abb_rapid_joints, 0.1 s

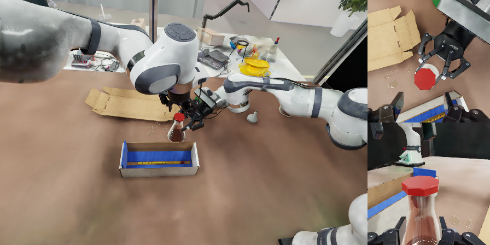R joints 150 -85 -116 -90 3 121 -113, 507 -108 82, -49 83 -27, 86 50 -1, 52. L joints -49 37 -8 -81 16 131 -40, 479 -91 207, 23 -12 -97, -40 -92 1, 63. Camera 3 2 717, 63 -16 -76, -9 -99 13
T_ROB_R: MoveAbsJ [149.8,-84.6,-116.5,-90.2,2.8,121.1,-112.9], vmax, fine, tool0;
T_ROB_R: g_MoveTo 51.8;
T_ROB_L: MoveAbsJ [-48.7,37.4,-8.0,-81.3,16.3,130.9,-39.9], vmax, fine, tool0;
T_ROB_L: g_MoveTo 63.5;

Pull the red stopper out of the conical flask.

T_ROB_R: MoveAbsJ [150.8,-85.1,-116.5,-88.5,2.9,120.3,-112.8], vmax, fine, tool0;
T_ROB_R: g_MoveTo 12.3;
T_ROB_L: MoveAbsJ [-49.7,39.5,-7.2,-77.4,17.0,128.3,-41.0], vmax, fine, tool0;
T_ROB_L: g_MoveTo 63.8;
